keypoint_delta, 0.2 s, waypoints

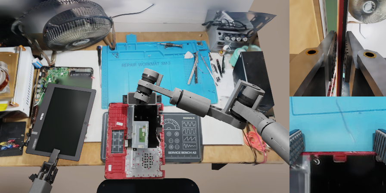R -11 1120 444, -1 94 35, 100 0 1, 76. L -320 1095 221, 27 10 96, 1 -100 10, 8. Camera 1130, 0 93 38, 100 0 0

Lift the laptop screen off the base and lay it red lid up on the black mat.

R500500500495500499504500499 L500500500500508499500492501
